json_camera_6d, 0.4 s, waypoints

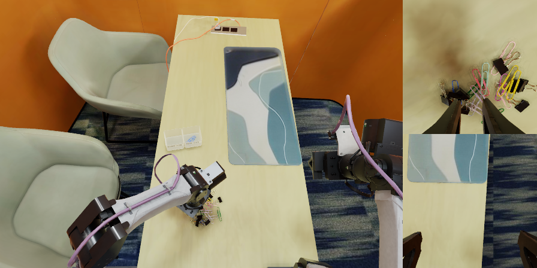R 346 79 654, -1 4 100, 100 -2 1, 90. L -23 242 820, 0 49 87, 57 -71 40, 19. Camera 899, 1 -50 -87
{"right": {"position": [0.346, 0.079, 0.654], "rotation": [-0.024, -0.999, 0.042, 1.000, -0.024, 0.008], "gripper": 0.090}, "left": {"position": [-0.023, 0.242, 0.820], "rotation": [-0.820, -0.499, 0.281, 0.573, -0.713, 0.405], "gripper": 0.019}}

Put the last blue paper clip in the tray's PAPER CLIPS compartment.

{"right": {"position": [0.346, 0.079, 0.654], "rotation": [-0.024, -0.999, 0.042, 1.000, -0.024, 0.009], "gripper": 0.090}, "left": {"position": [-0.044, 0.266, 0.817], "rotation": [-0.839, -0.476, 0.262, 0.543, -0.720, 0.432], "gripper": 0.027}}
